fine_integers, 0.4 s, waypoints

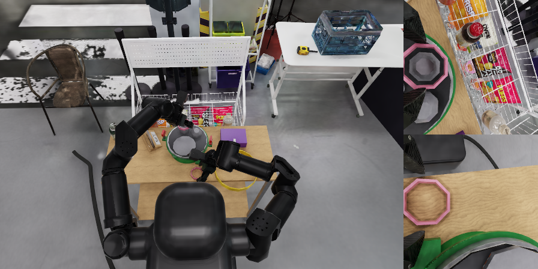R 412 -28 109, 6 41 -91, 99 -16 0, 84. L 642 48 251, 40 -14 -91, -34 -94 0, 67. Camera -147 -31 1361, 54 -1 -84, -2 -100 1
41230,-2836,10854,-21481,-18316,-4668,8352,64205,4757,25127,29571,-5131,6556,6728

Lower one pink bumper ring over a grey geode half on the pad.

41241,-2648,10858,-21449,-18328,-4699,8331,64195,4729,25012,29554,-5096,6540,6100
